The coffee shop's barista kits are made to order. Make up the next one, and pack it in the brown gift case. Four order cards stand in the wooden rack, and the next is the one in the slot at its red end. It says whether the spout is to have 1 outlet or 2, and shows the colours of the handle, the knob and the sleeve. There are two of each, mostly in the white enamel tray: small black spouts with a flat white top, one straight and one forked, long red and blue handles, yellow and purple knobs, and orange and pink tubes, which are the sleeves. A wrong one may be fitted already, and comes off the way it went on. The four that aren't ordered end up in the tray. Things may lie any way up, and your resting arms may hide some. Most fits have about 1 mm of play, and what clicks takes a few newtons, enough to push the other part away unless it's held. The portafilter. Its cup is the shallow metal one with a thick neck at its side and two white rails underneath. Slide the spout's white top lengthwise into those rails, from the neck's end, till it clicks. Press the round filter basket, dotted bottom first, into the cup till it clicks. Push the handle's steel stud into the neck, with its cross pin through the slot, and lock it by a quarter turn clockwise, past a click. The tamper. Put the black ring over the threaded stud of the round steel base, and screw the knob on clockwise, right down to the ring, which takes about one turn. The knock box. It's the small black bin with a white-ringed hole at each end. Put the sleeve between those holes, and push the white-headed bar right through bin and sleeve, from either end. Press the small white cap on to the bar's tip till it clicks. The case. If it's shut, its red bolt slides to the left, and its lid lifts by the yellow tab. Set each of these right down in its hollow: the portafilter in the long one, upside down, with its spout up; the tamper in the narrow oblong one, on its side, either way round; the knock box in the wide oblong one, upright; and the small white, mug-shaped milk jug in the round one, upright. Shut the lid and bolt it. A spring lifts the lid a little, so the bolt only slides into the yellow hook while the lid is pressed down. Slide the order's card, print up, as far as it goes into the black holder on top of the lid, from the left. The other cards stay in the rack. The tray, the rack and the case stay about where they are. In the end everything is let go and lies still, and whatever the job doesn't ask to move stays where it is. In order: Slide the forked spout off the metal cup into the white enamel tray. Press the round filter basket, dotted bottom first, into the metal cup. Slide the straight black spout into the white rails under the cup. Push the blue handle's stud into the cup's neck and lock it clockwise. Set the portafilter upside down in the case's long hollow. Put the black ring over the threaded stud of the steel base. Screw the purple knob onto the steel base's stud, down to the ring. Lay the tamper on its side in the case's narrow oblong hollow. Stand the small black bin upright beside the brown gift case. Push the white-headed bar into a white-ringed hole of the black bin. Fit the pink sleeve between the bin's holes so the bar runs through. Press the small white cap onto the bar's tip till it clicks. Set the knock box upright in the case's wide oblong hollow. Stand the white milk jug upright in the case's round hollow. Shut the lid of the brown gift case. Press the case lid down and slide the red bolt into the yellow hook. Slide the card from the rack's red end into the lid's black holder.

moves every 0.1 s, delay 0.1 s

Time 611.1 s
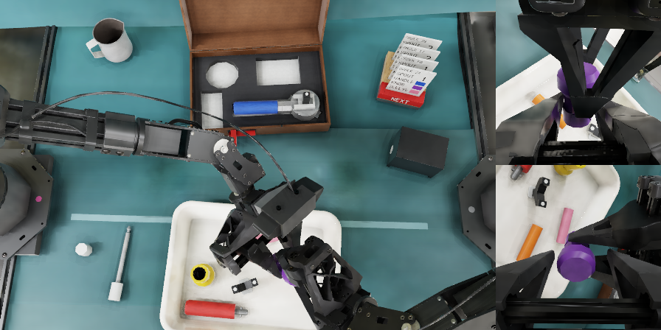C573 R507659261447577536457439567043 L507664261545560434430478433027

R501504501500500499460
R501502502501500499464
R501502501501500499464
R500501502500500500464
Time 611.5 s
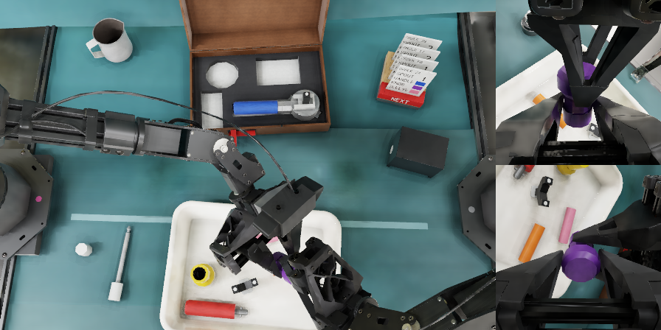C573 R507659261447577536457439566037 L507664262545560434430478432027

R501502501
hold
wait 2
L501499500500500500515
L500500500500500501515
